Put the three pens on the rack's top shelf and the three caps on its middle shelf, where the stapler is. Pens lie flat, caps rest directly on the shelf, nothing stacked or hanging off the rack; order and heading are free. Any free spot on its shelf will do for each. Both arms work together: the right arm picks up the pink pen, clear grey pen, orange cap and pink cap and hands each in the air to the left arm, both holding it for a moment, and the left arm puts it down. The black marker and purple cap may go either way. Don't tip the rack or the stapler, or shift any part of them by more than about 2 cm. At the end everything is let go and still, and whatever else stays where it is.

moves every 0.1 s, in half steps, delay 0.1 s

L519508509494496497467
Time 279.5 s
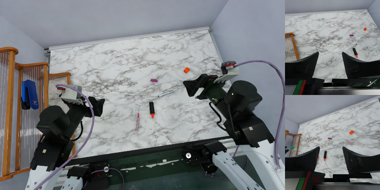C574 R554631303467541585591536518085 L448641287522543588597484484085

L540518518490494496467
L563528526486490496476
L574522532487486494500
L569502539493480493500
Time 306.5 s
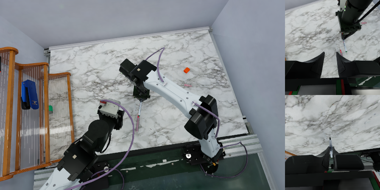C574 R499669292501600501599500488011 L475649276527548583596496472041

R500506500 L552528480507490491500
R500506500 L541528484505492493500
R500504498 L533528483505488493500
R502504498 L534526477507488491500
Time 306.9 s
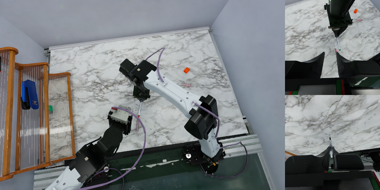C574 R499669292501600501599500488011 L485654271529549582595495469041

R500504498 L546530467509490491500
R502504498 L532526475507490491500
R502504498 L522522487507486491500
R502504500 L521518497509482491500
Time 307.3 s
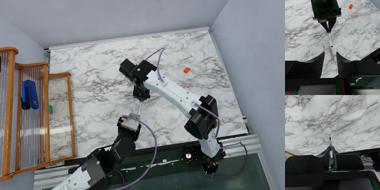C574 R499669292501600501599500488011 L493658264532548581594495466041

R502504498 L516520527507476497500
R500504498 L512524554504474503500
R500504498 L497508560504474501500
R502504500 L497488572507474495500
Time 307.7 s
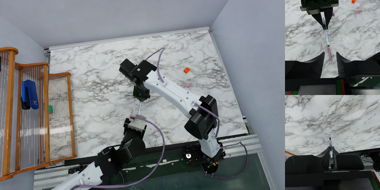C574 R499669292501600501599500488011 L497666266525553581596500471041

R502504500 L497482568509476493500
R502504500 L497490568507476495500
R500504498 L495496560506478499500
R500504498 L492496551507480497500
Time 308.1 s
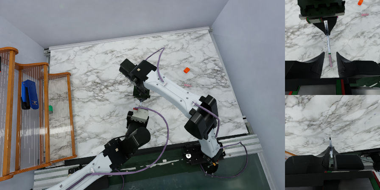C574 R499669292501600501599500488011 L498668273519554582597501477041

R500504500 L491490545509482497500
L489490543509482495500
L490488541509484495500
L490488541509484495500
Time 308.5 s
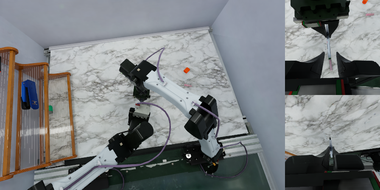C574 R499670292501600501599499488011 L499670276516555582598503479041

L490486541509484495500
L490486539509484495500
L489484533509486495500
L487482528509486495500
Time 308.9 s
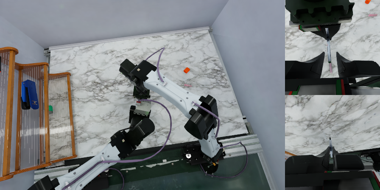C574 R499670292501600501599499488011 L499671279514556582598503481041

L488480524509486495500
L488480524509486493500
L484482522509488495500
L482484522509488495500
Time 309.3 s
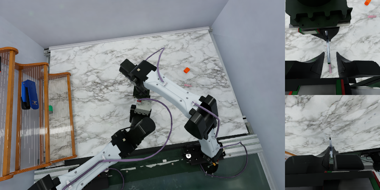C574 R499670291501600501599499488011 L499670280514555582598503482041

L485486520509488497500
L490488513507492497500
L497492506505496497500
L500494502
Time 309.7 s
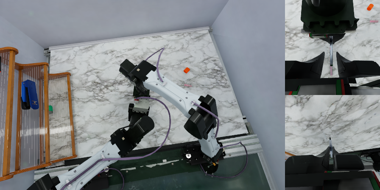C574 R499670291501600501599499488011 L497669282510552585599502487041

hold
hold
hold
hold
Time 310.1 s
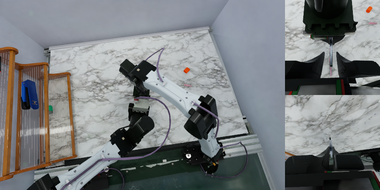C574 R499670291501600501599499488011 L498668282510552585599502487041

L498500498500500500460
L498500498500500500460
L498500498500500500473
L496502497500500502490
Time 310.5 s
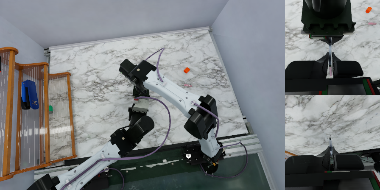C574 R499670292500600501599500487011 L498668282511552585599501487011

L496502497500500502490
L496502497500500502490
L496502497
L496502497
L496502497
L498502498
L496502497
L496502497
L498502498
L498502498
R504500501
R504500501
R504500501
R504500499
hold
hold
R504500501
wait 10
R504500501500500498525
R504500499500500498525
R502500498500500498523
R492500499 L506500501
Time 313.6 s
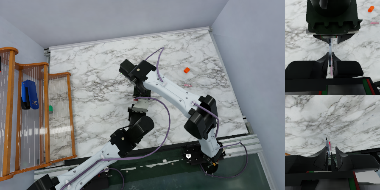C574 R500670292503600502599497489035 L497669282509552585599503488011

R490500498497504506500 L506498501
R490500498497504506500 L506500501
R490500498497504506500 L506500501
R493488509501506508500 L504498485
R495476521504508511500 L503498468
R503462543508514513500 L497492445
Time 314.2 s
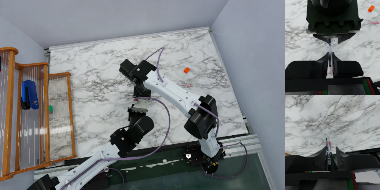C574 R500670292502600501599498488035 L496669281509552585599503488011

R512448563514518516500 L493484428
R517448559514518516500 L470466445
R521454548510516514500 L448452470
R515454533510512512500 L431448489500494498490
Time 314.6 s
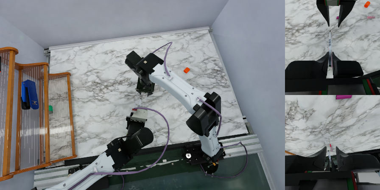C574 R505667301499600504598501479035 L494664271512551585599502485011

R500458514510506512500 L420452504500494502490
R488460500510502512500 L420460510497496506490
R480466489510500512500 L419468512494500509490
R481472489508500511500 L446486506493506509490
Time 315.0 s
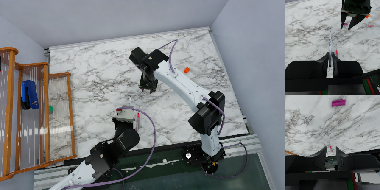C574 R506665303498600506597503477035 L481654273507548587600500492011

R479480480507498509500 L449484504493508507490
R470486473507496509500 L449482504495510507490
R465490464508494511500 L434474510495508507490
R468486471508496511500 L454480507495508505490
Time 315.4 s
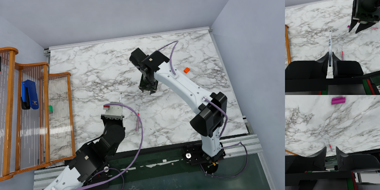C574 R506667300498600505598503478035 L471649275505548588600501494011

R468482473508496511500 L458476510495510505490
R467482477510498514500 L459474514493512505490
R468488469510496514500 L444458524495510503490
R472488471508496511500 L462454520500510500490
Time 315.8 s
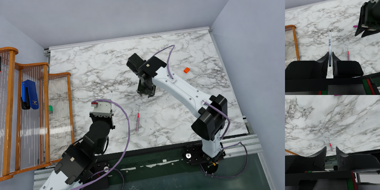C574 R504668295498600506598504480035 L460648276501552586600505495011

R470484473508496511500 L471440518505514497490
R468484475510496514500 L469438515504516499490
R471490467508496513500 L451432517506512499490
R474488472508496511500 L465438517506512499490
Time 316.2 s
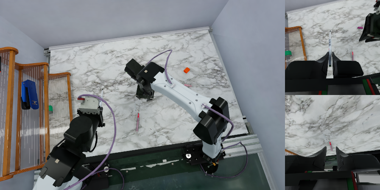C574 R502669291497600506598504483035 L451642278501551586600505496011

R472486473508496513500 L471438518506514499490
R472488473508496513500 L469440519504516499490
R473492465508496511500 L449432526504512499490
R474488474508498511500 L466442523504512499490
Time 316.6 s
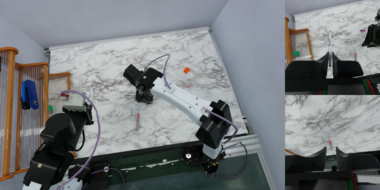C574 R501670287495600507599505485035 L441635279500550587600505498011

R474488472508498513500 L472444524504516501490
R476488472508498513500 L470448524504518501490
R479492466508496511500 L451440527504516501490
R476488474508496511500 L464446525506514499490
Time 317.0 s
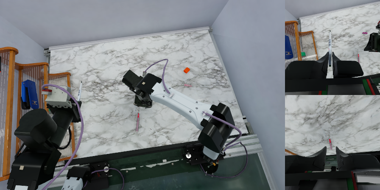C574 R500672282494600507599507487035 L432629281498550587600506499011

R476490472508496513500 L470442524506516499490
R478492472508496513500 L470442522506518499490
R481496467506496511500 L450432524508514499490
R480490473506496511500 L462442522508514501490
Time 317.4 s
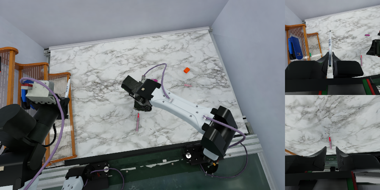C574 R499673278493600507599507490035 L423622283498549587600505500011

R478492472506496513500 L468444523508516501490
R482494471506498513500 L467442527506518501490
R483498465506496511500 L448432532506514501490
R480492473506496511500 L463442529506514501490
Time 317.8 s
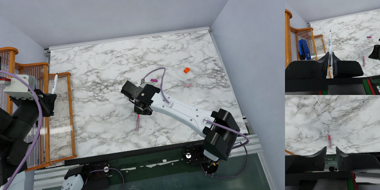C574 R499675274493599507599508492035 L414616286497548588600506500011

R479500480505498509500 L466446525506516499490
R480508489503500507500 L462450520506516499490
R484520487501500504500 L442440523508512499490
R486518488 L458450522508512499490
